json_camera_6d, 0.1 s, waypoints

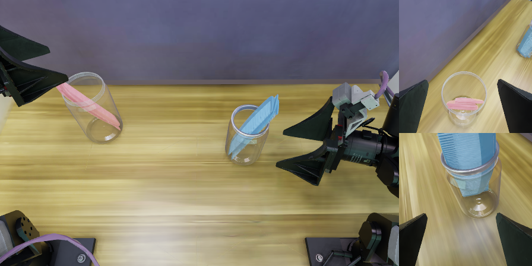R 172 26 539, -93 -20 30, 35 -68 65, 86. L -260 -124 473, 80 -42 43, 59 66 -46, 87. Camera 572, 0 -53 -85
{"right": {"position": [0.172, 0.026, 0.539], "rotation": [-0.069, -0.707, -0.704, 0.351, -0.678, 0.646], "gripper": 0.086}, "left": {"position": [-0.260, -0.124, 0.473], "rotation": [0.085, -0.621, -0.779, 0.594, 0.660, -0.461], "gripper": 0.087}}

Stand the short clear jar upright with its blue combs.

{"right": {"position": [0.183, 0.000, 0.520], "rotation": [-0.105, -0.578, -0.810, 0.345, -0.785, 0.515], "gripper": 0.087}, "left": {"position": [-0.269, -0.133, 0.462], "rotation": [0.097, -0.607, -0.788, 0.644, 0.642, -0.416], "gripper": 0.087}}
